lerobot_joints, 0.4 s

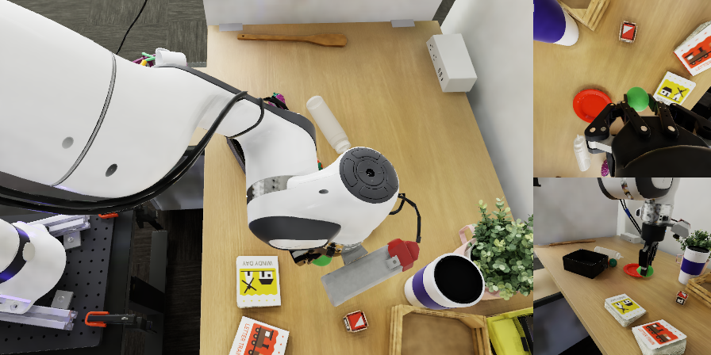R joints -10 24 6 -115 -3 138 -113, 603 -40 94, -1 0 -100, -94 -35 1, 48. Camera 474 -201 777, 5 44 -90, 100 -8 2
{"j1.pos": -9.7, "j2.pos": 24.1, "j3.pos": 6.2, "j4.pos": -114.9, "j5.pos": -3.4, "j6.pos": 138.4, "j7.pos": -113.1, "grip.pos": 55}

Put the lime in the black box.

{"j1.pos": -6.9, "j2.pos": 21.3, "j3.pos": 8.6, "j4.pos": -118.7, "j5.pos": -4.0, "j6.pos": 139.6, "j7.pos": -107.7, "grip.pos": 9}
